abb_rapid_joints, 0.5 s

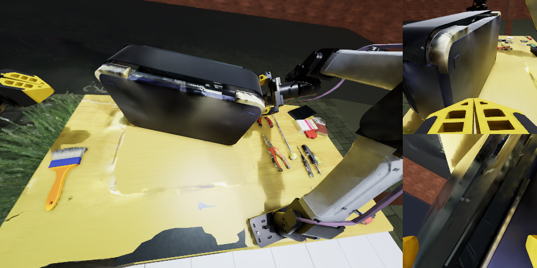R joints -24 122 101 -81 -63 44, 406 -418 177, 27 86 -44, -87 3 -48, 94. L joints -9 117 84 4 79 27, 438 164 234, 1 -100 -9, -100 -1 2, 0. Camera 134 -117 454, 47 -22 -86, -24 -96 12
T_ROB_R: MoveAbsJ [-23.6,122.3,100.9,-80.9,-63.3,43.8], vmax, fine, tool0;
T_ROB_R: g_MoveTo 93.9;
T_ROB_L: MoveAbsJ [-9.3,116.9,84.0,4.3,78.6,27.1], vmax, fine, tool0;
T_ROB_L: g_MoveTo 0.0;

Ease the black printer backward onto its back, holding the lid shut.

T_ROB_R: MoveAbsJ [-29.1,116.0,92.4,-71.9,-62.3,50.5], vmax, fine, tool0;
T_ROB_R: g_MoveTo 94.4;
